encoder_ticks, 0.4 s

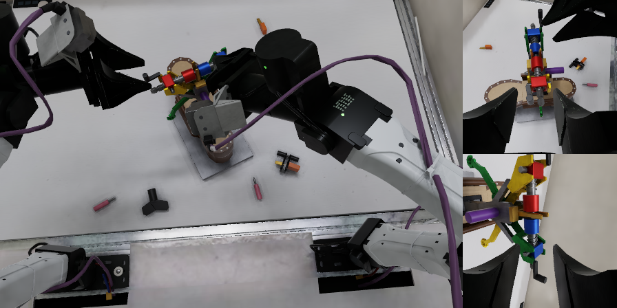R joints 43 74 69 -22 -12 -79, 304 -25 286, 50 74 -45, 49 19 85, 41. L joints -9 74 68 -19 62 21, 302 107 308, 27 -94 -19, -96 -28 0, 45. Camera -30 -28 804, 33 -1 -94, -7 -100 -1
2533,2890,2831,1795,1917,1153,41,1940,2888,2821,1836,2755,2292,45

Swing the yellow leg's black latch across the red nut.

2533,2890,2831,1795,1917,1153,41,1922,2896,2788,1895,2712,2261,28
